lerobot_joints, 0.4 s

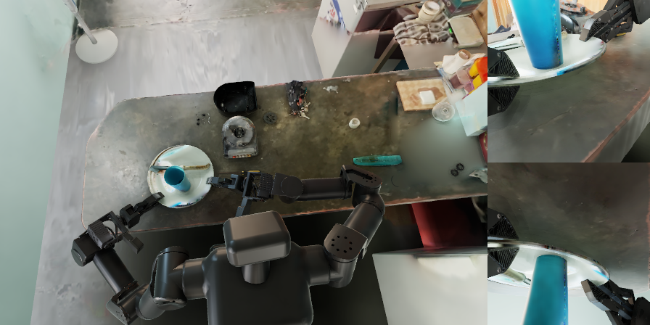R joints -59 -44 89 -131 36 16 27, 338 136 32, 30 83 -46, 16 44 89, 8. L joints 17 31 43 -94 -2 -83 -79, 298 343 29, 56 -68 -47, -29 36 -88, 9. Camera 52 13 1136, 30 -2 -95, -10 -99 -2
{"right_j1.pos": -59.2, "right_j2.pos": -44.0, "right_j3.pos": 89.3, "right_j4.pos": -130.6, "right_j5.pos": 35.5, "right_j6.pos": 15.8, "right_j7.pos": 26.7, "right_grip.pos": 8, "left_j1.pos": 17.4, "left_j2.pos": 30.6, "left_j3.pos": 43.5, "left_j4.pos": -94.3, "left_j5.pos": -2.1, "left_j6.pos": -82.6, "left_j7.pos": -78.7, "left_grip.pos": 9}

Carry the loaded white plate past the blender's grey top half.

{"right_j1.pos": -58.8, "right_j2.pos": -43.7, "right_j3.pos": 89.6, "right_j4.pos": -129.7, "right_j5.pos": 35.9, "right_j6.pos": 15.6, "right_j7.pos": 26.0, "right_grip.pos": 0, "left_j1.pos": 16.4, "left_j2.pos": 30.0, "left_j3.pos": 43.3, "left_j4.pos": -92.8, "left_j5.pos": -2.9, "left_j6.pos": -83.6, "left_j7.pos": -78.8, "left_grip.pos": 0}
